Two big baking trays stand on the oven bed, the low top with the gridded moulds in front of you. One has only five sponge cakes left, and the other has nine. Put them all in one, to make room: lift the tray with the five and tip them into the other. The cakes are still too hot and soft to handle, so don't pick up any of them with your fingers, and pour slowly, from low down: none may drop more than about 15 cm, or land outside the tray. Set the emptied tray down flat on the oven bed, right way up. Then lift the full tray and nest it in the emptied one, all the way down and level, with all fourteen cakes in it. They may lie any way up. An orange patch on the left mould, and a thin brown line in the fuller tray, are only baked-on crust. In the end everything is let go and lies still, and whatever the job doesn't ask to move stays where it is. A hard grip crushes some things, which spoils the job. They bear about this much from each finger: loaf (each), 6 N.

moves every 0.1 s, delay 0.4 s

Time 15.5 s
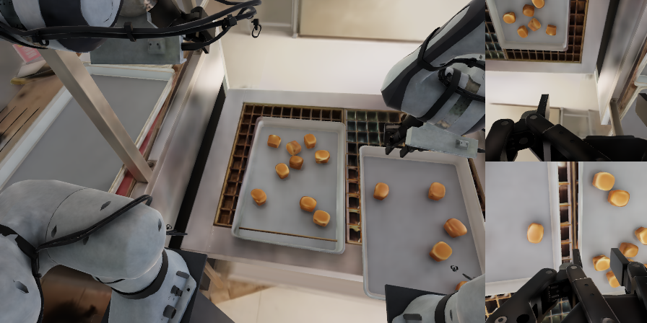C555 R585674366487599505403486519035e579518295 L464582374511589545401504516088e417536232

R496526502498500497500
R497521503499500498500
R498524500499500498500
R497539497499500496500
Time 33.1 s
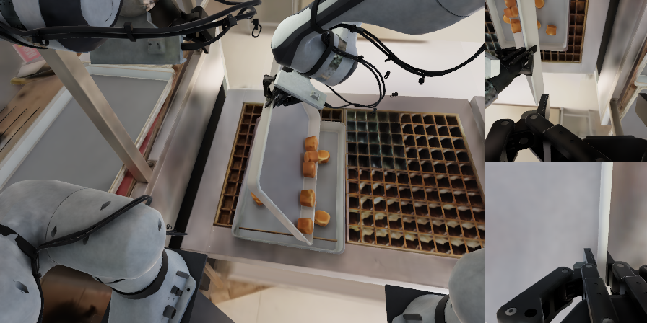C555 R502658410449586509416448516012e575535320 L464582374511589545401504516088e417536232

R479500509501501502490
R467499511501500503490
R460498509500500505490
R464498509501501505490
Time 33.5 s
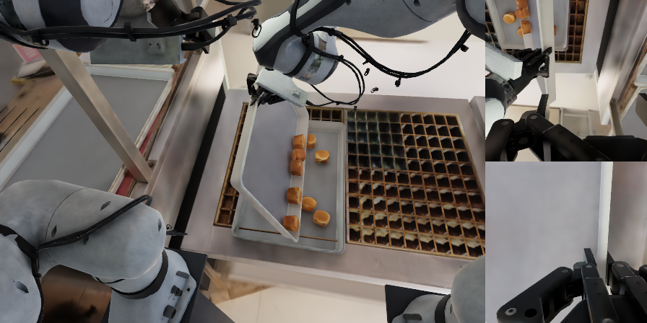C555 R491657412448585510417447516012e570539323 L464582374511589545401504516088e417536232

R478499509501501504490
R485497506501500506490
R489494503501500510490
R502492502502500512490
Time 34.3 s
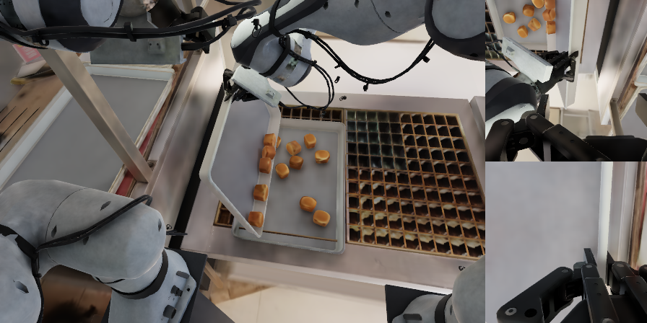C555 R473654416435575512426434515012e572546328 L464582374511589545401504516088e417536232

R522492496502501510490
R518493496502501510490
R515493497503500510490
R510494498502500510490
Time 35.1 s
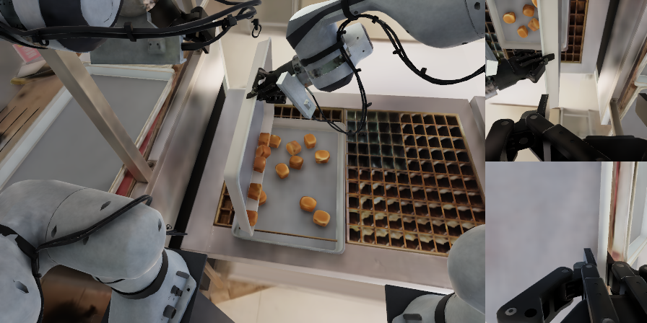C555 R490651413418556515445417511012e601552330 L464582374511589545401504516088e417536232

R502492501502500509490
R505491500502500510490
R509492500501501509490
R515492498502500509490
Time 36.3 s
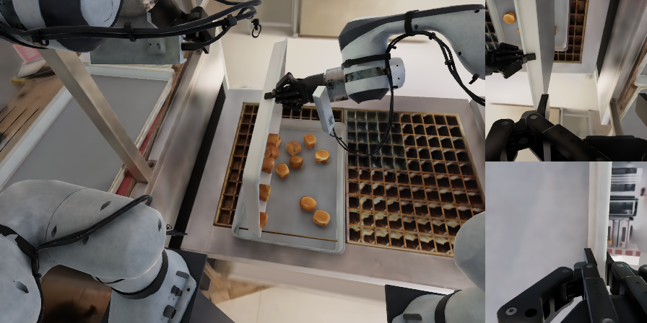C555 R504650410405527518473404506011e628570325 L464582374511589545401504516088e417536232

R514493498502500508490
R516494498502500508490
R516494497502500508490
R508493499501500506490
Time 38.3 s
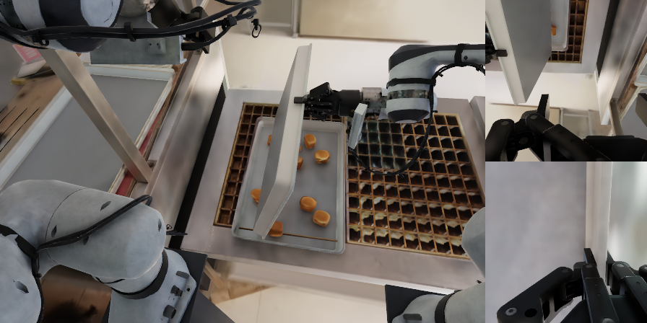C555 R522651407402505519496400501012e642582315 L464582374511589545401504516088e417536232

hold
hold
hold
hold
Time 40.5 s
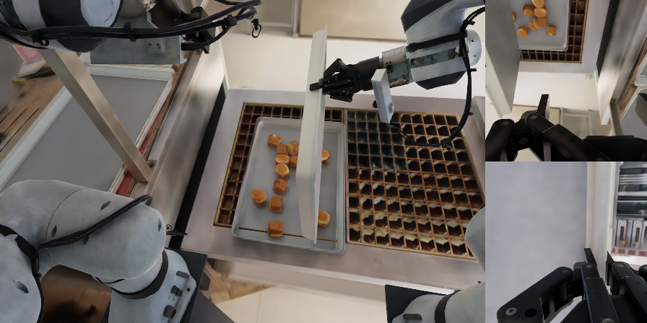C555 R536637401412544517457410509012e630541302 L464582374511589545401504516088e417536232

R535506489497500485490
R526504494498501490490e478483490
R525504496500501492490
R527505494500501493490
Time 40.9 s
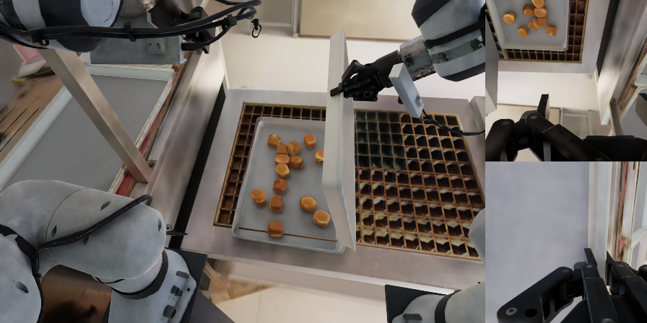C555 R548639395423563514438422512011e620528295 L464582374511589545401504516088e417536232

R539508491499501491490
R526503494499500494490
R522503496500500495490
R528506496500500494490
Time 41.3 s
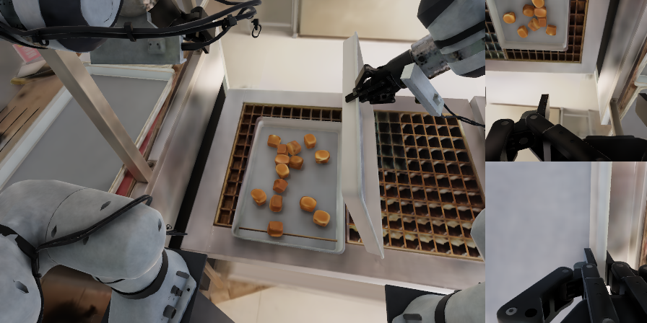C555 R559642391431572513430430514012e613522290 L464582374511589545401504516088e417536232

R540510491500501492490
R526506495500500495490
R524506496500500494490
R528508495499500493490
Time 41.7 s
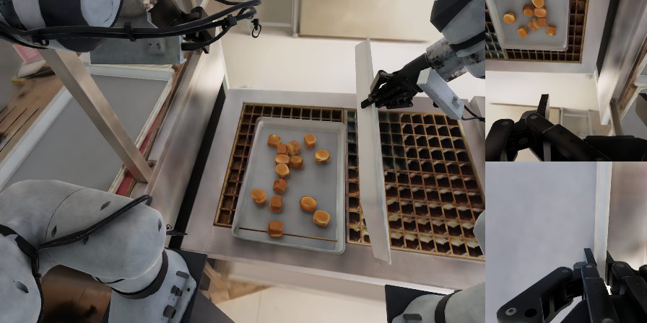C555 R569645387437577511425436515012e610520288 L464582374511589545401504516088e417536232

R539512492499501492490
R527507496500501495490
R523508497500500495490
R526511495500500493490
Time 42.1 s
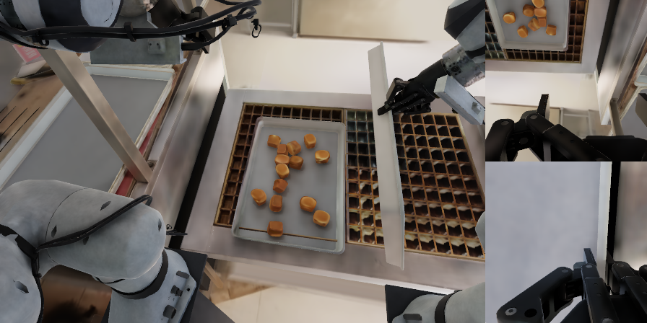C555 R581649382443581510420442516012e610519286 L464582374511589545401504516088e417536232

R537517492500501491490e498500502
R527510496500501494490
R522509498500500494490
R525512497500500493490
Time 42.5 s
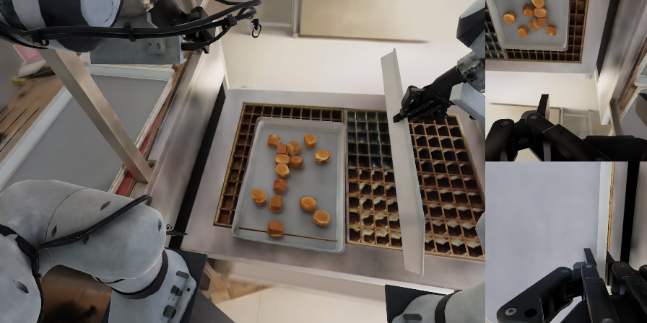C555 R589653379447584508417446516012e610519286 L464582374511589545401504516088e417536232

R537519492499500491490
R526513495500500494490
R522511499500500495490
R526513499501501494490
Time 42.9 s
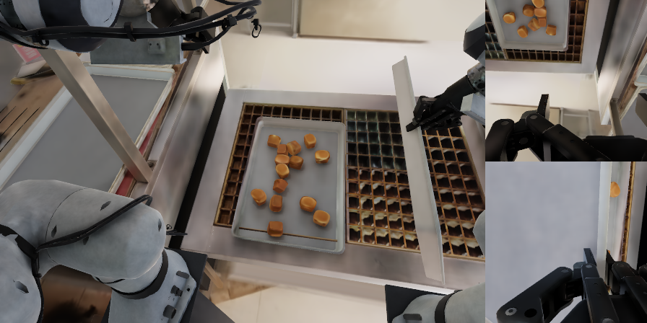C555 R599658376453588508414453517012e611520286 L464582374511589545401504516088e417536232

R536519494500501493490
R526513496500500496490
R523511499500500496490
R527512500501500495490
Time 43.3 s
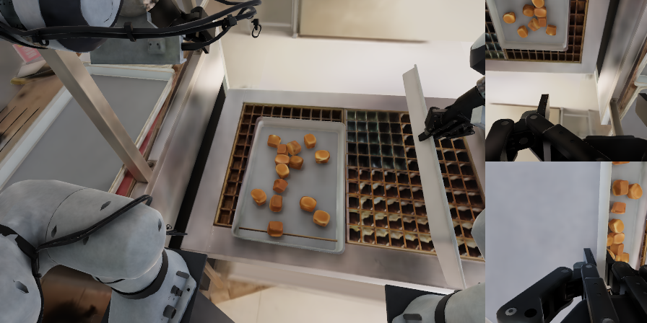C555 R610666371459591507411459518012e616522287 L464582374511589545401504516088e417536232

R536519495500500494490
R535522494500500494490
R532521498500500493490
R526515501500500493490
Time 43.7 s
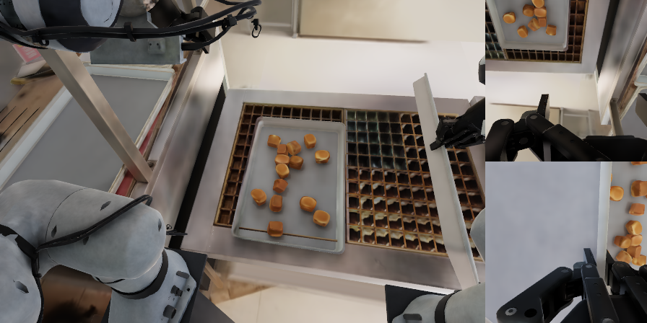C555 R617672369462592506409461518012e620525289 L464582374511589545401504516088e417536232

R518515501500500493490
R513517501499500492490
R496519506500500492490
R481517509500500494490
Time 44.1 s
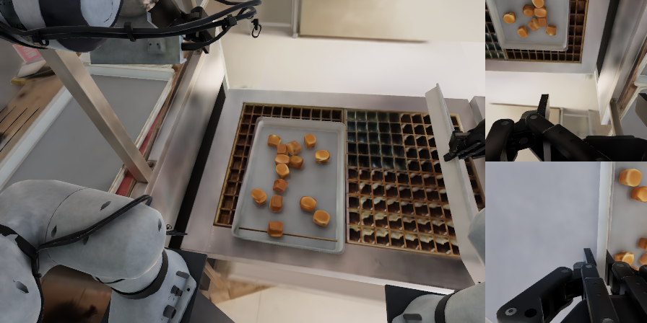C555 R628681366467594505407467518012e625530292 L464582374511589545401504516088e417536232

R485508508501500496490
R489509507501500496490
R488515506501501496490
R485516506501500496490
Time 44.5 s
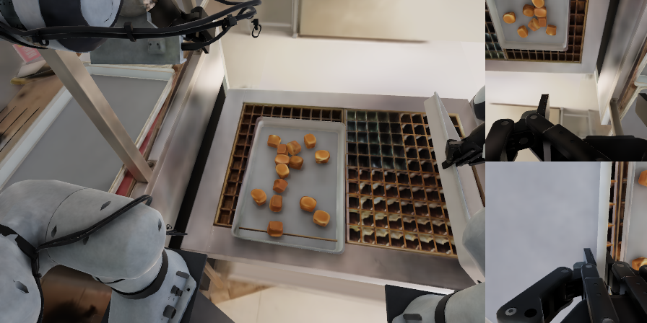C555 R623690366473596503405473518012e625534298 L464582374511589545401504516088e417536232

R483518507500500495490e484508525
R486517508500500494490e481508526
R483519509500501494490
R481522509501500493490
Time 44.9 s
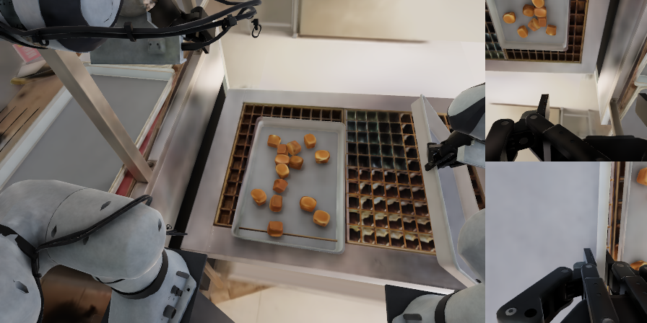C555 R615696368476597503405476519012e621537306 L464582374511589545401504516088e417536232

R487522508501500492490
R486524509500500491490
R484527510500500490490
R486527510500500490490
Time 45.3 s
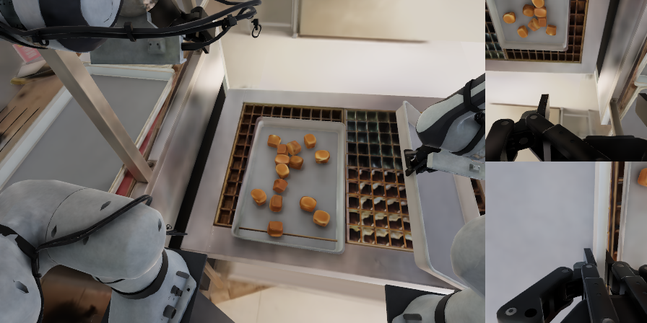C555 R607703369481598501404482519012e614541316 L464582374511589545401504516088e417536232

R487527510501500490490
R495515509501500494490
R497516509501500493490
R495520509501500493490
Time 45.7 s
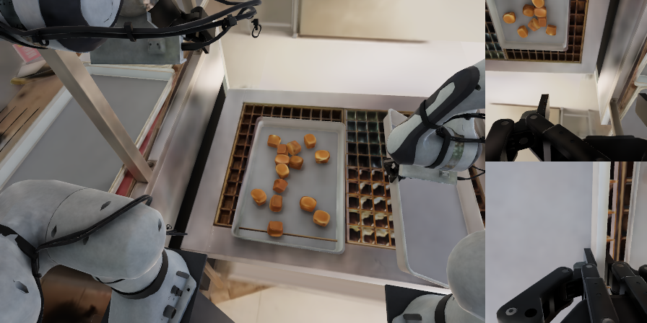C555 R598715370493600499402493519012e601548327 L464582374511589545401504516088e417536232

R489530510500500490490
R490519510501500493490
R496515511502499494490
R498519510501499494490
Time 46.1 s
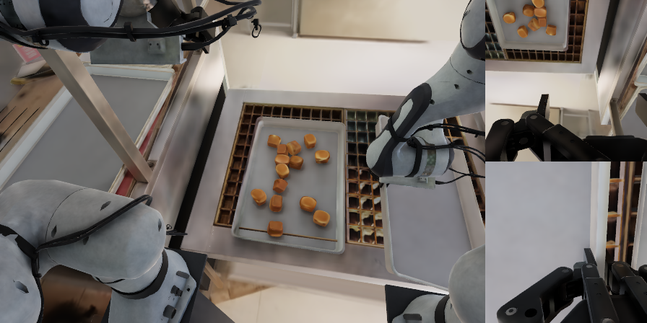C555 R593726371503600496402504519011e585558335 L464582374511589545401504516088e417536232

R496528510501499492490
R490532511501499492490
R492526511502500493490
R498519512501500495490
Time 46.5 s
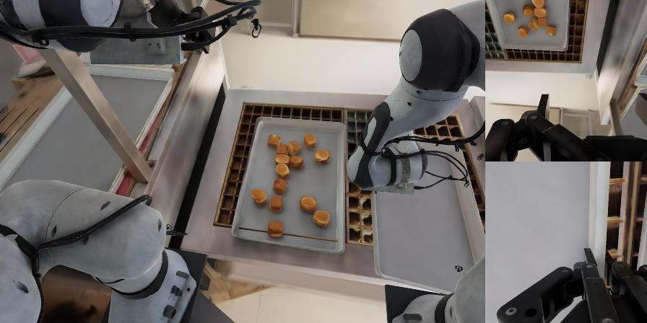C555 R590736371511599495403512519011e571569339 L464582374511589545401504516088e417536232

R500517511502499496490
R500514510502499497490
R499512510502499498490
R500510510
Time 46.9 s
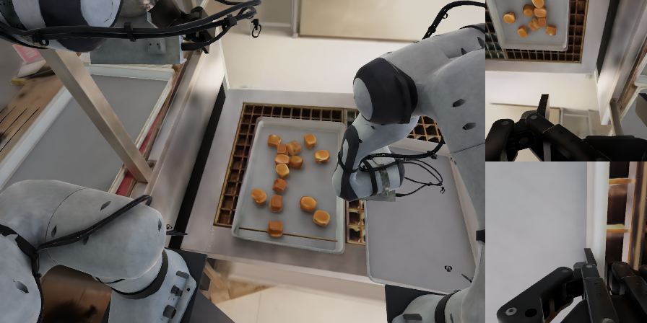C555 R586748372519598493404520519012e561582339 L464582374511589545401504516088e417536232

R500507510
R500505509502499498490
R500505509
R500502509
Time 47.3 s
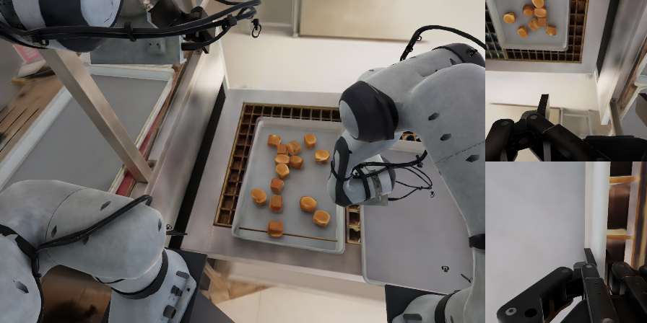C555 R585755372521598493404522519012e558588339 L464582374511589545401504516088e417536232

R500501509
R500502510
R500504510
R500503509
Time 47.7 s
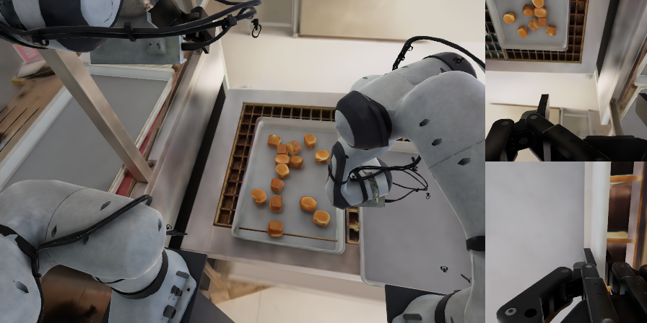C555 R585757372523597493405524519012e557592339 L464582374511589545401504516088e417536232

R500499509502499501517
R500498509502499501517
R500498509502499501517
R501497509503498500509
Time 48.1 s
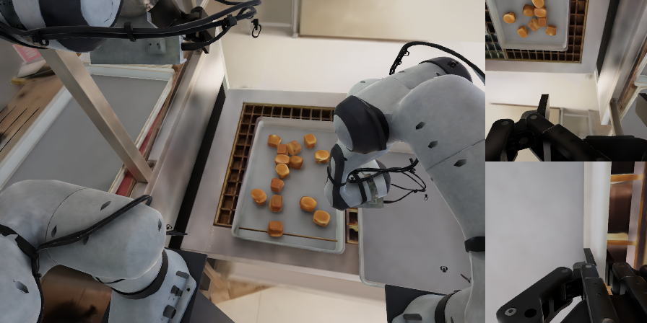C555 R585759372523597493405524519013e557593339 L464582374511589545401504516088e417536232

R500497508503498499500
R501498504
R501499502
R501499502
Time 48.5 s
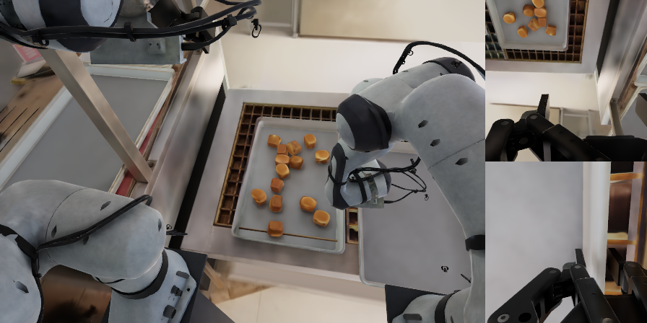C555 R584759374521597494404522519030e557593339 L464582374511589545401504516088e417536232

R501499502
hold
hold
hold
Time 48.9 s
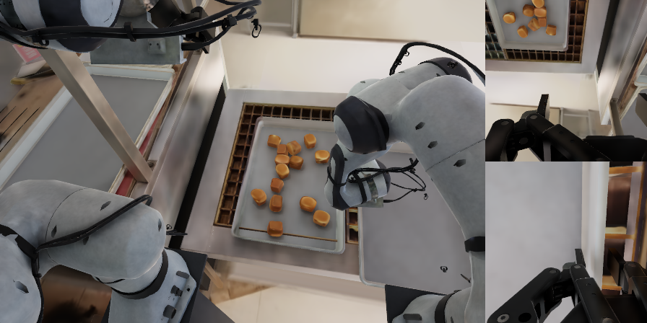C555 R585759374523597495404523519030e556593339 L464582374511589545401504516088e417536232

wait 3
R499499500 L502506506
R499497500 L504512512
R499496500 L506522520499500499494
R500495499 L506526523498500499494
R500496499 L505524521497500498500
R499495499 L505524520497501499495
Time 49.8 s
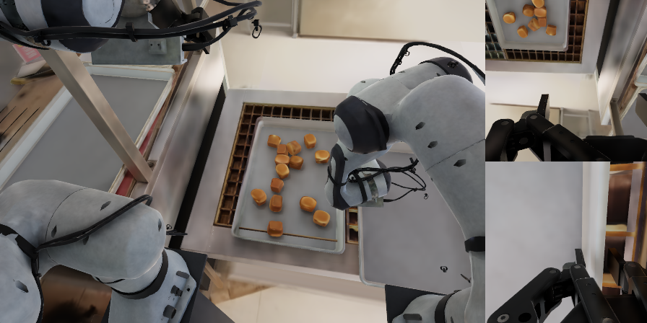C555 R584758375522597496404523519030e556593339 L465584376511589545401504516088e418533235

R498494500 L505525520496501499495
R499493499 L506529521495501499500
R500495499 L504517515497501499500
R500494499 L504517512497501499494
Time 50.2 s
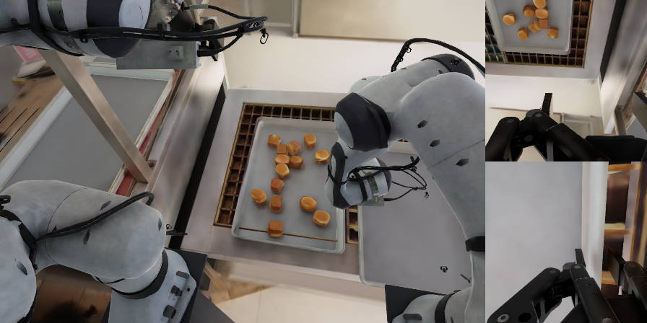C555 R584756375522597496404523519030e556591339 L467596386512591541401506516078e421523248

R499493500 L504522512496501499494
R499491500 L505533518494501499495
R500494500 L504520516497501499500
R500493500 L504517511496501499494
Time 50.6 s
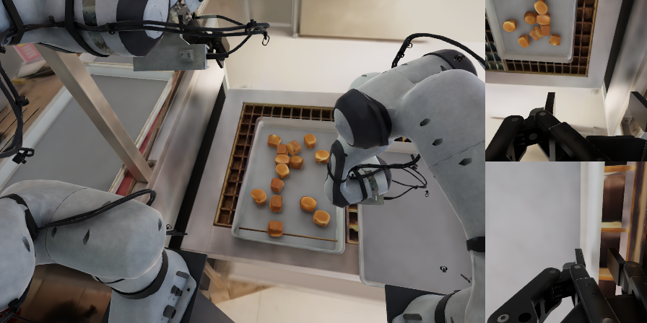C555 R584754375522597496404522519030e556589339 L469604391513592536402508516075e424516261

R499491500 L502523510495501499494
R498488500 L503535516493502499495
R499492500 L504522514496501499500
R499493501499500501500 L503518509496501499495
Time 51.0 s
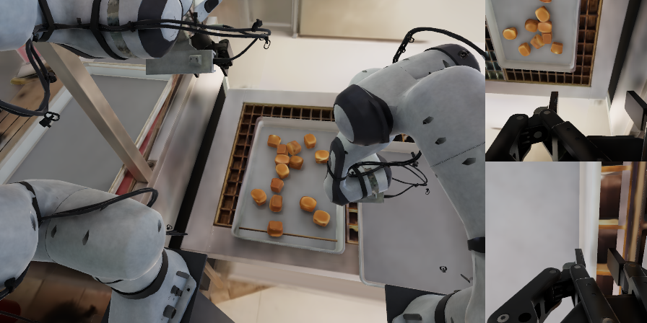C555 R583752375522597496404522519030e555586338 L470614396514594530402510517070e427512275

R499491502 L502522508496501500494
R497487503500500502500 L502535513494501500495
R498491501 L504523512496501500500
R498494500500500503500 L503519508496501499494
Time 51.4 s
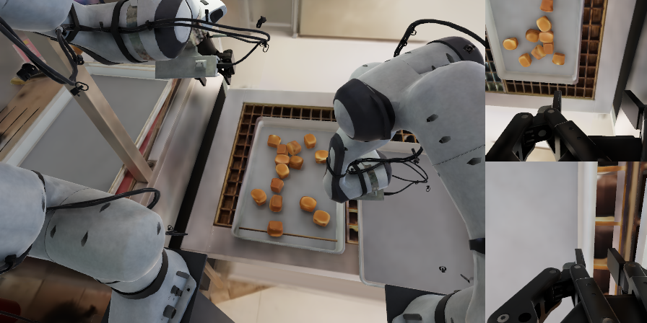C555 R582748376522597495404522519030e555582338 L471625401515596523402512517064e431510289

R498494503501500504500 L501523507496501499494
R497490505501500505500 L502536511494502500500
R499493502500500503500 L504524511497501500500
R497496502500500503500 L503519508497500500495
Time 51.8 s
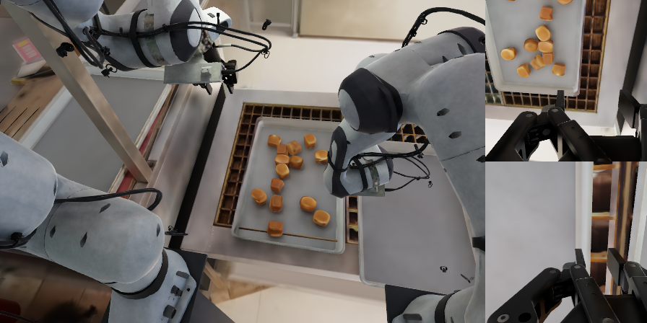C555 R581745377520598495404520519030e558579338 L472635405515598516402513518057e435511302

R497496504501499504500 L501524505497501500495
R497494506501499505500 L501537509495501500500
R500495503500500503500 L502524510
R498497503500500503500 L502520507498501500494
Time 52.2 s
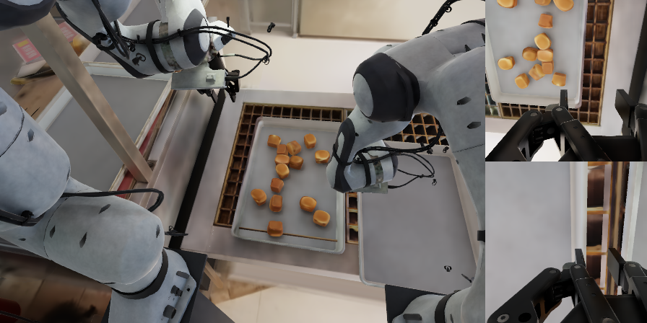C555 R580741379514599497403514519030e564575339 L472648408515598508403514518049e440514316

R495497505501500504500 L502523504498501500494
R497495507501500505500 L502537507496501500495
R502497504500500503500 L502525509
R499498504500500503500 L502521506499500500494
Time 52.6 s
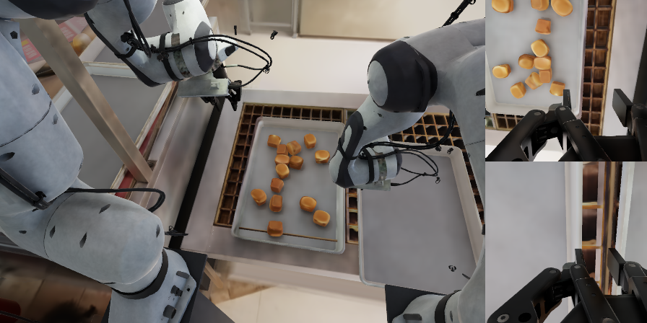C555 R579740381510600497402510519030e569573340 L472658411515599504403514519046e443519325

R494498507501500504500 L502524504499500500494
R496497510501500505500 L502538505498501501495
R501498506500499503500 L502526507
R499499506500499503500 L503520506499500500495
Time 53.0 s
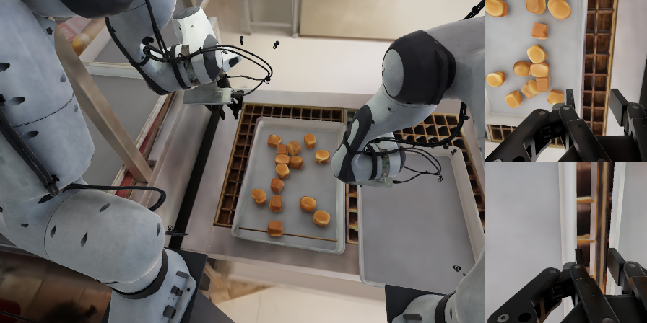C555 R579738383504600498402505520030e574572340 L473669413515599500403514519041e446525335

R494498508500500503500 L502523503499500499494
R495498511500500504500 L502538504499500500495
R500499507 L502526506
R499500506 L503521504
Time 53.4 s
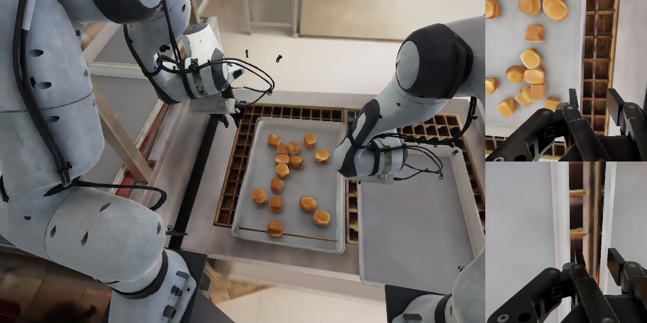C555 R578737386499600500402499519030e579572340 L473681414513599498403514519035e449532343

R497502507 L502523503
R496502510500500501500 L501538503
R499502507 L503527505
R500503505 L504521504501500500500
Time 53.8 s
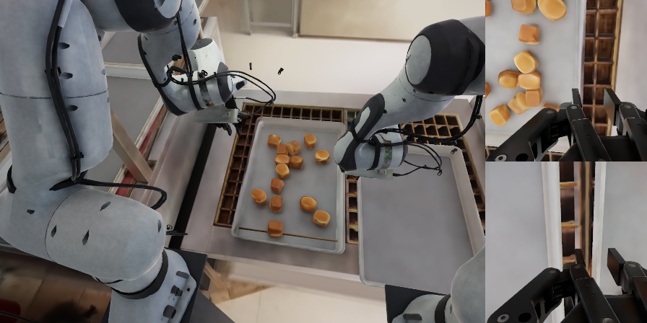C555 R577736390496600500402496519030e582572341 L474692415513599497403513519030e450540351

R498503506 L503523502
R496504508 L502538501
R498503505 L502527503
R499504504 L503521504500500501500
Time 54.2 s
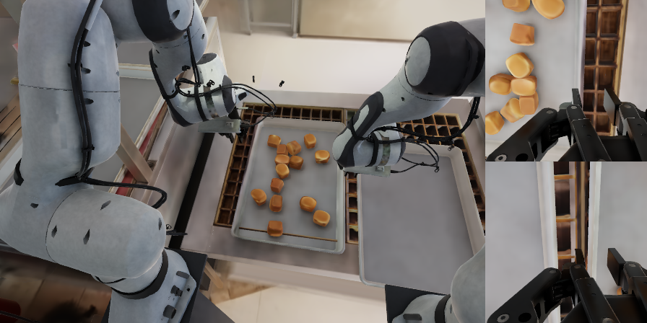C555 R576736393495600500402495519030e582573341 L474706416513599497403513519030e451550358

R500504504 L503523503
R499505505 L503538501
R499504503 L501528502
R499504502 L501518503
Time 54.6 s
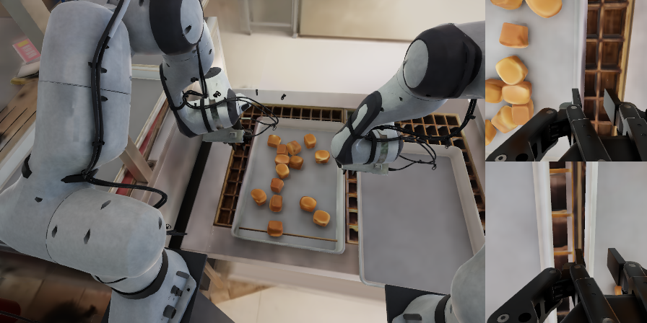C555 R575737395495600500402495519030e582575341 L475716416512599497403513519030e453558362

R500504501 L503514502
R500505501 L502521500
R500504501 L502521501501500501500
R500503501 L502512502
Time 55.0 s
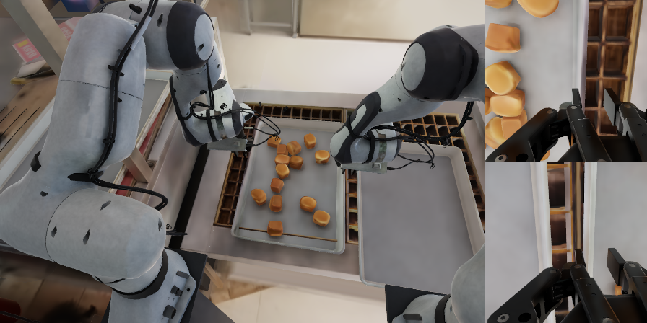C555 R575738396495600500402495519030e581576341 L476727416511599497402511519030e454567365

R500502501 L502508502
R500503500 L500508501
R500503500 L500509501
R500503500 L501508501
